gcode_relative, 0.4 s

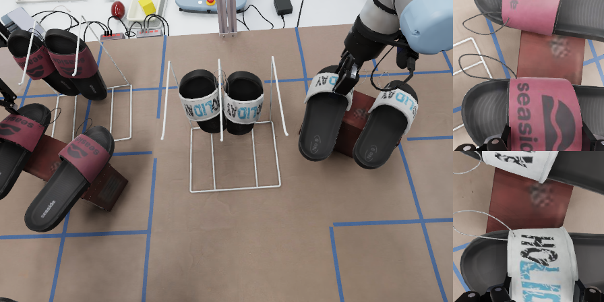R 594 -255 223, -6 18 -98, -93 34 12, 60. L 524 515 233, -17 -15 -97, -94 33 11, 66. Camera 175 -19 797, 42 4 -91, -3 -100 -6

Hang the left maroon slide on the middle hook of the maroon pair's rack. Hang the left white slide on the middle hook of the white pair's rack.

T1 G91 G1 X-16.0 Y9.8 Z2.6 A0.8 B-2.8 C2.2 S40.3
T2 G91 G1 X1.1 Y5.8 Z6.8 A0.9 B-3.6 C-1.8 S40.4
